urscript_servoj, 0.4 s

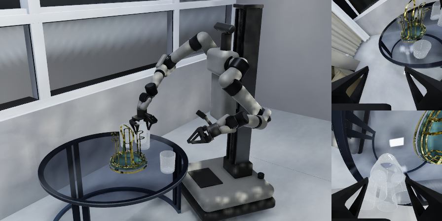R joints -49 32 -68 -93 -27 28 -71, 452 -76 107, 0 -1 -100, 91 41 -1, 90. L joints 38 27 60 -134 8 9 -67, 365 417 242, 83 -30 -47, -52 -73 -44, 89. Camera 948 1706 901, -32 -88 -34, -94 34 0
servoj([-0.8501, 0.5551, -1.1950, -1.6308, -0.4729, 0.4949, -1.2368]) # right
rq_move(1) # right
servoj([0.6682, 0.4730, 1.0511, -2.3362, 0.1402, 0.1594, -1.1756]) # left
rq_move(3) # left

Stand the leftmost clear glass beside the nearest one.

servoj([-0.7980, 0.5125, -1.1965, -1.5563, -0.5089, 0.4598, -1.1975]) # right
rq_move(8) # right
rq_move(1) # left
